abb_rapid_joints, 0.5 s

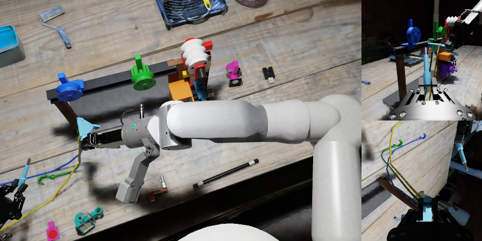R joints 93 24 -83 -100 -5 0 45, 426 159 322, 30 75 -59, 3 61 79, 14. L joints -52 98 85 -96 -100 -38 -61, 391 341 288, 60 -78 16, -79 -61 0, 12. Camera 119 34 1067, 37 -12 -92, -31 -95 0
T_ROB_R: MoveAbsJ [93.3,24.1,-82.8,-100.3,-5.1,0.2,44.7], vmax, fine, tool0;
T_ROB_R: g_MoveTo 14.0;
T_ROB_L: MoveAbsJ [-51.5,97.6,85.1,-96.2,-100.0,-38.3,-61.0], vmax, fine, tool0;
T_ROB_L: g_MoveTo 12.2;

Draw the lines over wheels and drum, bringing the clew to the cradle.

T_ROB_R: MoveAbsJ [100.6,13.8,-76.8,-84.8,0.5,-3.3,49.1], vmax, fine, tool0;
T_ROB_R: g_MoveTo 0.0;
T_ROB_L: g_MoveTo 0.0;
